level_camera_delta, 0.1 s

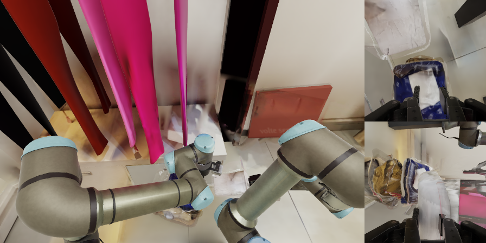R 297 949 456, -96 25 13, -25 -97 0, 29. L 64 867 425, 0 100 0, -30 0 -95, 32. Camera 987, -2 72 69, 100 3 0

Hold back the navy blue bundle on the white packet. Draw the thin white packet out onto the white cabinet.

R511482567497487522471 L484479494500500499527
